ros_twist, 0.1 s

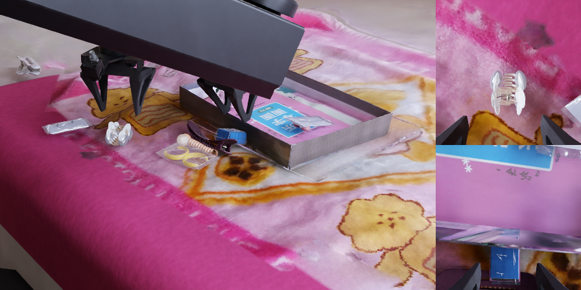R 508 14 69, 21 3 -98, 14 -99 0, 44. L 362 138 71, -5 -5 -100, -63 78 -1, 60. Camera -71 -758 491, 51 73 -45, 82 -58 0

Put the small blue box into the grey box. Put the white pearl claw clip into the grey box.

right_twist: {linear: {x: -0.004, y: 0.002, z: -0.061}, angular: {x: 0.00, y: 0.00, z: 0.00}}
right_gripper: {position: 0.043}
left_twist: {linear: {x: -0.004, y: -0.020, z: -0.066}, angular: {x: -0.09, y: 0.02, z: 0.05}}
left_gripper: {position: 0.060}
